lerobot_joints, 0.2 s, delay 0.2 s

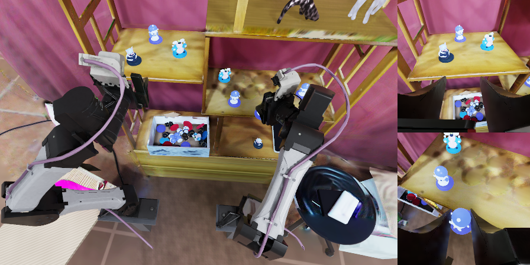R joints -23 57 81 -53 -44 -21, 263 -222 370, 85 40 -34, 43 -90 1, 30. L joints -60 49 87 -30 -55 7, 209 147 505, 99 -8 8, -8 -100 -1, 58. Camera -196 -47 900, 54 3 -84, 8 -100 1
{"right_j1.pos": -22.6, "right_j2.pos": 57.2, "right_j3.pos": 81.2, "right_j4.pos": -52.6, "right_j5.pos": -44.2, "right_j6.pos": -21.4, "right_grip.pos": 34, "left_j1.pos": -60.2, "left_j2.pos": 49.1, "left_j3.pos": 86.6, "left_j4.pos": -29.5, "left_j5.pos": -55.0, "left_j6.pos": 7.0, "left_grip.pos": 67}

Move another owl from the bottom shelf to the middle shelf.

{"right_j1.pos": -18.5, "right_j2.pos": 74.8, "right_j3.pos": 91.6, "right_j4.pos": -50.9, "right_j5.pos": -46.4, "right_j6.pos": -25.4, "right_grip.pos": 16, "left_j1.pos": -60.2, "left_j2.pos": 49.1, "left_j3.pos": 86.6, "left_j4.pos": -29.5, "left_j5.pos": -55.0, "left_j6.pos": 7.0, "left_grip.pos": 67}
